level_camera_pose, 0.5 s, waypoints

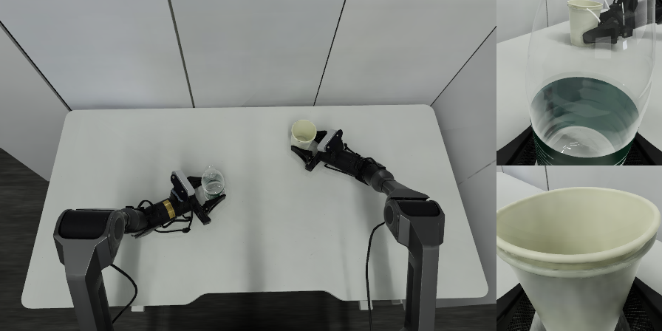R 164 891 499, -79 22 57, 59 2 81, 61. L -88 875 337, 81 28 52, 55 -2 -84, 61. Camera 918, 1 91 42, 100 -1 0
R541723375421522557559502581061 L478719334581528552555498416061

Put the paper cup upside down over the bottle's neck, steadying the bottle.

R540707375420518557551470581059 L470714342581528552555498416058
